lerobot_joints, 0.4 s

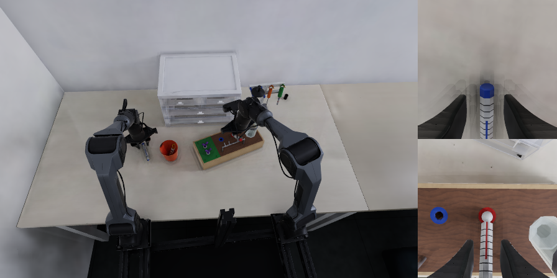R joints 18 109 -84 1 59 5, 370 -124 123, 15 7 -99, 34 -94 -1, 23. L joints -3 120 -75 0 51 -19, 379 300 25, -1 0 -100, 36 -93 0, 33. Camera -159 30 990, 50 -3 -87, -5 -100 1
{"right_j1.pos": 17.6, "right_j2.pos": 108.7, "right_j3.pos": -83.5, "right_j4.pos": 0.6, "right_j5.pos": 59.5, "right_j6.pos": 4.5, "right_grip.pos": 23, "left_j1.pos": -3.0, "left_j2.pos": 119.5, "left_j3.pos": -74.8, "left_j4.pos": -0.4, "left_j5.pos": 51.1, "left_j6.pos": -19.3, "left_grip.pos": 34}

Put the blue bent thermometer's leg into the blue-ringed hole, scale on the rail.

{"right_j1.pos": 17.6, "right_j2.pos": 108.0, "right_j3.pos": -84.3, "right_j4.pos": 0.6, "right_j5.pos": 60.6, "right_j6.pos": 4.5, "right_grip.pos": 23, "left_j1.pos": -3.3, "left_j2.pos": 120.7, "left_j3.pos": -74.6, "left_j4.pos": 0.2, "left_j5.pos": 49.3, "left_j6.pos": -19.5, "left_grip.pos": 34}
